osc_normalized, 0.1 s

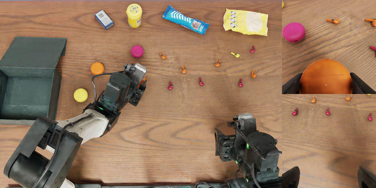R 179 -227 153, 73 8 -68, 11 -99 0, 65. L 372 35 74, 70 -43 -56, -54 -84 -3, 49. Camera 31 31 906, 33 -1 -94, -1 -100 1

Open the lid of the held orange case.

[0.045, 0.087, 0.041, -0.040, 0.012, 0.158, -0.07, -0.034, -0.009, 0.056, -0.048, -0.090, -0.129, 0.17]
